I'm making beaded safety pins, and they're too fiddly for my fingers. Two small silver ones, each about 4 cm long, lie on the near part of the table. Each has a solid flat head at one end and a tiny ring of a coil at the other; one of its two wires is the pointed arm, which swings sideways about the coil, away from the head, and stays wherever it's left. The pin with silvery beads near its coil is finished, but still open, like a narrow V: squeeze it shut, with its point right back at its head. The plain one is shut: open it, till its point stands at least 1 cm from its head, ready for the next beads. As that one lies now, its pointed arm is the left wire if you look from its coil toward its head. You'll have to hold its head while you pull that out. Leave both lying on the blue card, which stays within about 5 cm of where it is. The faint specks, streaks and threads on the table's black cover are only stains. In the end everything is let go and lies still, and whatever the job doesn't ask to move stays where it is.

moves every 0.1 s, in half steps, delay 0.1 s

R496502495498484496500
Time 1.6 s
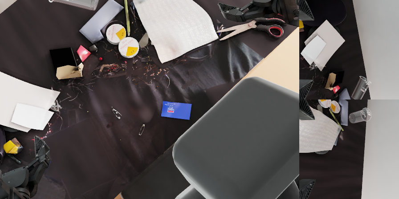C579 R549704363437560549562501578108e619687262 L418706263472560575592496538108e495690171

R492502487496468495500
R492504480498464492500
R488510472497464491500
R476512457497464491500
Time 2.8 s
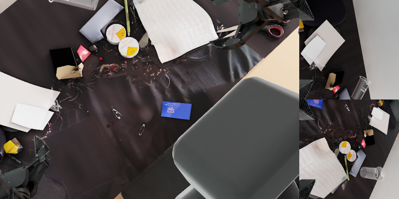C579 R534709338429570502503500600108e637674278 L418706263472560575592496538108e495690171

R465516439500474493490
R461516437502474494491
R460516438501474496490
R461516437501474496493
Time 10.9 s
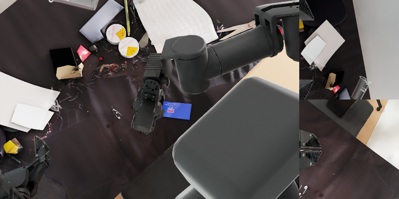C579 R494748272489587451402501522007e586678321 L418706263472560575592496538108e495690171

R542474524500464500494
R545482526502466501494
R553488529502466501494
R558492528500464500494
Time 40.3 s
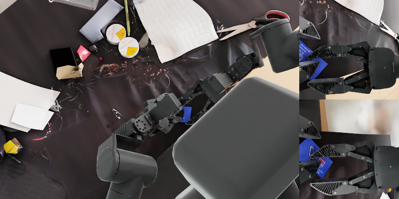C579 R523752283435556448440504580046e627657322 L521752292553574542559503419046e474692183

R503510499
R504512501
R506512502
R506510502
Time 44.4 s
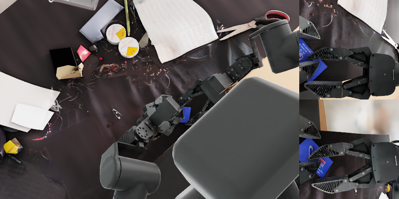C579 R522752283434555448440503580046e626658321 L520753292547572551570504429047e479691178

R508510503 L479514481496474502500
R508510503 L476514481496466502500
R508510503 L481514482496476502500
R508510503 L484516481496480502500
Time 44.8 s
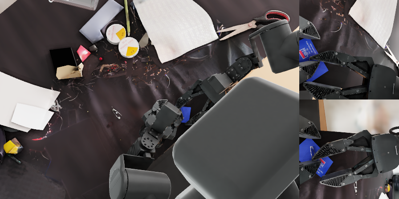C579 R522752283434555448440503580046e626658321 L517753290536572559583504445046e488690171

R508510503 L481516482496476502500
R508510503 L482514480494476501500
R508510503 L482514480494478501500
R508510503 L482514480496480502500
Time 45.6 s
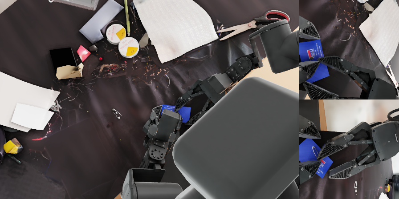C579 R522752283434555448440503580046e626658321 L515753287522572566594503465046e499687165

R508510503 L491514489
R508510503 L491514489
R508510503 L491514489
R508510503 L491514489
R508510503 L491514489
R508510503 L491514489
R508510503 L491514489
R508510503 L491514489
R508510503 L491514489
R508510503 L491514489
R508510503 L496512495493510503500
R508510503 L500512500491522503500
R508510503 L504510505493530503500
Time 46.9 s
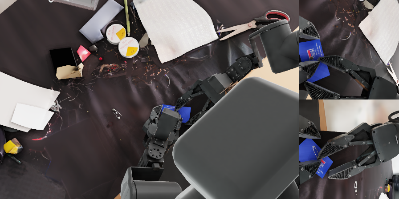C579 R522752283434555448440503580046e626658321 L515753287525573563592503460046e496688166

R508510503 L506510509496532502500
R508510503 L506510509496532502500
R508510503 L507508507497532501500
R508510503 L505508506499532502500
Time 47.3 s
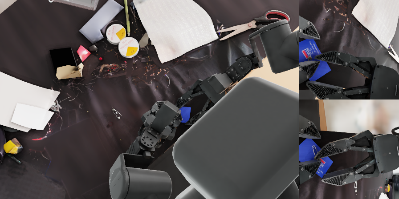C579 R522752283434555448440503580046e626658321 L517753289540575553578502438046e484691174

R508510503 L505510506499532502500
R508510503 L507510507497532501500
R508510503 L507510507497532501500
R504504501 L501510503499518502500
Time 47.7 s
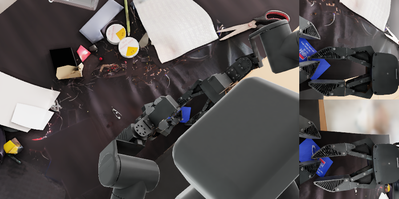C579 R522752283434555448440503580046e626658321 L520753291551575543564502423046e476692180

R500498500 L496510499
R502490501 L495510497
R502486501 L495510497
R501488503 L495510497
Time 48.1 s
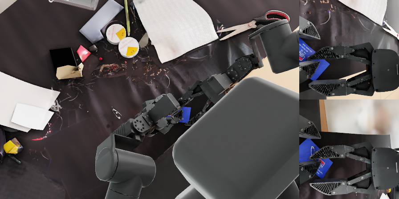C579 R522752283435556448440504580046e627657322 L520753291553574541559502420046e473692183

R496492499 L495510497
R491494499 L495510497
R490494498 L495510497
R493498500 L495510497
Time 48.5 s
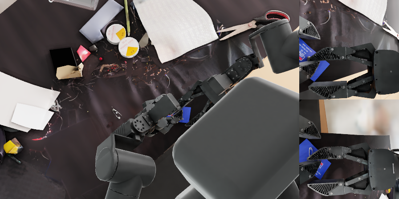C579 R522751282436556448440504580046e627656322 L520753291553574541559502420046e473692183

R494504501 L495510497
R495504504 L495510497
R498502503 L495510497
L495510497
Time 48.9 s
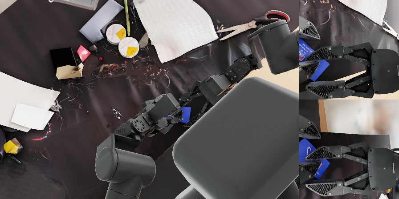C579 R521751282435556448440504580046e627657322 L520753291553574541559502420046e473692183

L495510497
L495510497
L495510497
L495510497
L495510497
L495510497
L495510497
L495510497
L495510497
L495510497
R498502499502496501500 L495510497
R498504499503494502500 L495510497
R497506501 L495510497
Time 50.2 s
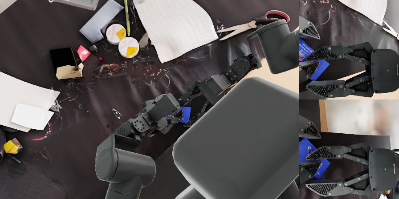C579 R521751282436556448439503579046e626657322 L520753291553574541559502420046e473692183

R500508500 L495510497
R503508499 L495510497
R506508499 L495510497
R507510497 L495510497
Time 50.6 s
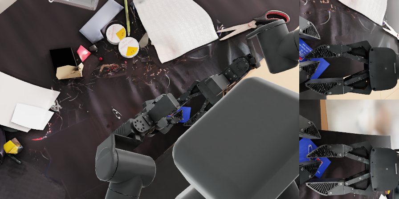C579 R521752282435556448438502579046e626658322 L520753291553574541559502420046e473692183

R508512498 L495510497
R510514500 L495510497
R513516499 L495510497
R513516499 L495510497
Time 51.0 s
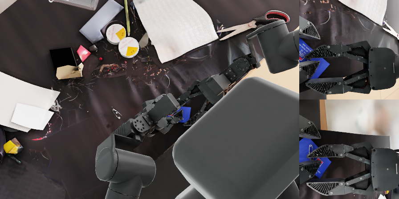C579 R521753282435555448438501578046e625659321 L520753291553574541559502420046e473692183

R513514499 L495510497
R513514499 L495510497
R513514499 L495510497
R513514499 L495510497
R513514499 L495510497
R513514499 L495510497
R513514499 L495510497
R513514499 L495510497
R513514499 L495510497
R513514499 L495510497
R513514499 L495510497
R513514499 L495510497
R513516499 L487512491499482502500
R514518500 L481514485501466503500
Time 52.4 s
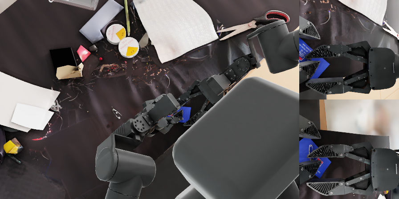C579 R521753282435554447438501578046e625659321 L520753291552574542561502421046e475692182

R514516500 L478514480498460503500
R513516499 L477516477496460502500
R513516499 L478516475494460501500
R514516500 L478516475494460501500
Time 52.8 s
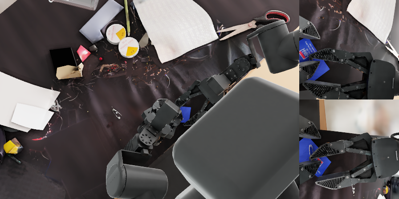C579 R521753282434554447438501578046e625659321 L518753290539574556580504440047e484691173

R514516500 L481516475494462501500
R513516499 L483516476494466501500
R513516499 L486516478494478501500
R513516499 L488516479496480502500
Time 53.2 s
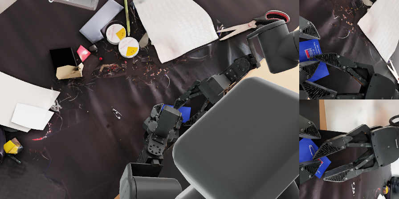C579 R521753282434554447438501578046e625659321 L516753288525574563592503460047e497688167

R514516500 L486516478496476502500
R514516500 L488516479494478501500
R513516499 L488516479494488501500
R513516499 L489516480496494502500e490496490
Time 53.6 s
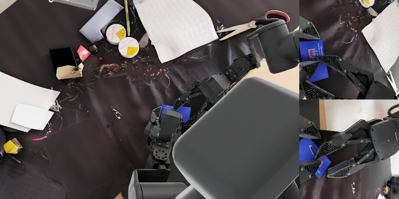C579 R521753282434554447438501578046e625659321 L515753286516573566596503473046e504686164

R513516499 L490516483e483498493
R514516500 L491516484495500504500
R514516500 L492516487493500503500
R513516499 L492516487494500501500
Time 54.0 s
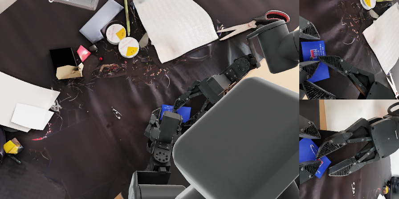C579 R521753282434554447438501578046e625659321 L514753286515573566597503475046e503686163

R513516499 L492516487
R514516500 L492516487
R514516500 L492516487
R513516499 L492516487
R513516499 L492516487
R514516500 L492514487
R514516500 L492514487
R513516499 L492516487
R513516499 L492516487
R514516500 L496514495493514503500
R514516500 L500512500493528503500
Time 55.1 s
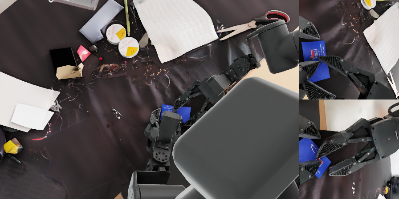C579 R521753282434554447438501578046e625659321 L514753285517574565596503473046e501686164

R513516499 L501510506495534504500
R513516499 L503510507496534502500
R514516500 L504510508497534501500
R514516500 L508510510499536502500
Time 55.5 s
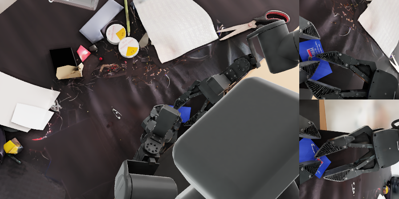C579 R521753282434554447438501578046e625659321 L516753287531575558587502451046e488690170

R513516499 L508510510499536502500
R513516499 L508510510499536502500
R514516500 L508510510499536502500
R514516500 L509510508496534502500
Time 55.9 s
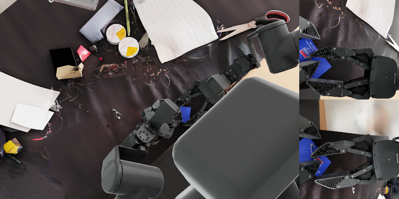C579 R521753282434554447438501578046e625659321 L519753290546575548571502429046e477691177

R507506500 L502510504496520502500
R500498500499498494500 L497510501
R500496500 L494510498
R500492500 L495510497
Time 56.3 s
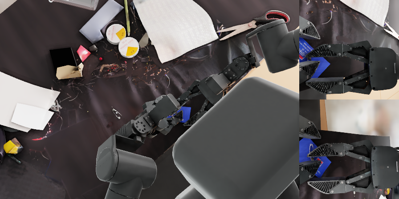C579 R521752282436555447437502578046e625658322 L520753291551575542561502421046e472691183

R502486501 L495510497
R502488501 L495510497
R499494497 L495510497
R497496493 L495510497
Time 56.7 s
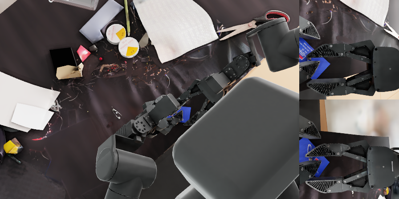C579 R521750282436556447437503578046e626657322 L520753291551575541561502421046e472691183

R496496492 L495510497
R498500496 L495510497
R499506497 L495510497
R501508498 L495510497
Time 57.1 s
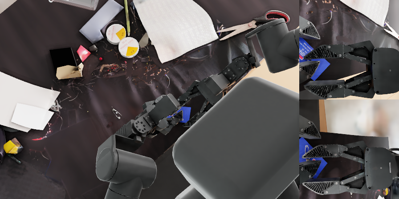C579 R520750281436556447437503578046e626657322 L520753291551575541561502421046e472691183

R501508498 L495510497
R501506498 L495510497
R502504497 L495510497
R502502497 L495510497
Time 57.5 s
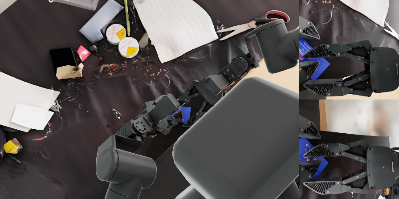C579 R520751281436556447437503578046e625658322 L520753291551575541561502421046e472691183

R502502497 L495510497
L495510497
L495510497
L495510497
L495510497
L495510497
L495510497
L495510497
L495510497
L495510497
R503502499 L495510497
R504502498 L495510497
R504504498 L495510497
